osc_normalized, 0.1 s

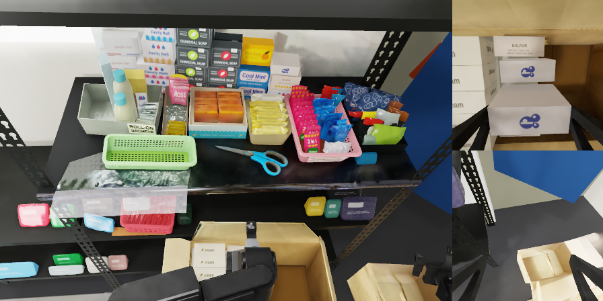R 611 -266 -249, 83 -9 -55, -2 -99 13, 99. L 410 316 -155, 23 4 -97, 24 -97 1, 83. Base. Camera 98 366 726, 62 9 -78, 22 -97 6

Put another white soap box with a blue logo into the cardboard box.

[0.000, 0.000, 0.000, 0.000, 0.000, 0.000, -0.99, 0.002, -0.002, -0.020, 0.000, 0.000, 0.000, 0.15, 0.000, 0.000, 0.000]
